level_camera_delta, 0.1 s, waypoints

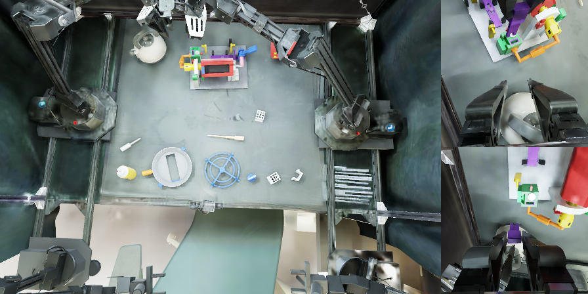R -101 853 566, -33 94 8, 3 10 -100, 19. L -183 904 591, 47 79 -41, -36 -25 -90, 29. Camera 1016, 0 98 18, 100 0 0

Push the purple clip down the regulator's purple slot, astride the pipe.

R501524481494500496481 L499500500500500500499
